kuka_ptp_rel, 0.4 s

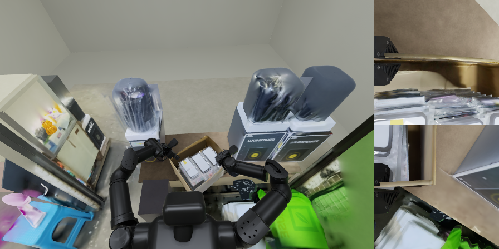R joints -90 -58 112 -112 -159 -30 -71, 461 -312 187, 16 -22 -96, -83 -56 0, 7. L joints 82 159 53 -65 92 32 -18, 588 61 156, 22 -36 -91, -83 -56 1, 7. Camera -73 -33 1329, 66 0 -75, -3 -100 -3

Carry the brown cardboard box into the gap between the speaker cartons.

R: PTP_REL {A1 0.67, A2 0.41, A3 0.15, A4 0.47, A5 0.11, A6 -0.30, A7 0.62}
R: GRIP(0.0)
L: PTP_REL {A1 0.80, A2 0.48, A3 -0.15, A4 0.92, A5 -0.17, A6 -0.60, A7 -0.17}
L: GRIP(0.0)
